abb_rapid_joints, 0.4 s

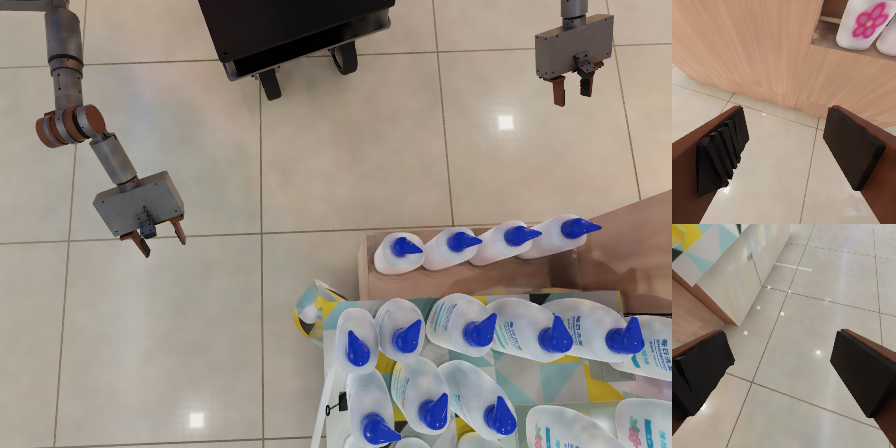R joints -101 78 113 -98 25 47 -11, 659 -473 -94, 72 -1 -69, -1 -100 0, 72. L joints -82 -87 93 -106 10 51 -20, 672 461 -45, 75 -1 -66, 0 -100 1, 55. Torso joints 271. Base. Camera 921 -179 861, -18 7 -98, 35 94 0
T_ROB_R: MoveAbsJ [-101.2,77.6,113.5,-98.0,25.3,46.8,-10.6], vmax, fine, tool0;
T_ROB_R: g_MoveTo 72.0;
T_ROB_L: MoveAbsJ [-82.0,-87.3,92.6,-106.1,10.4,50.8,-20.1], vmax, fine, tool0;
T_ROB_L: g_MoveTo 55.2;
Set_torso [271.0];
Set_base [0.0,0.0,0.0];

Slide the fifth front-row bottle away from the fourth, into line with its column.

T_ROB_L: MoveAbsJ [-87.7,-80.8,93.7,-115.0,2.5,64.3,-18.2], vmax, fine, tool0;
T_ROB_L: g_MoveTo 56.5;
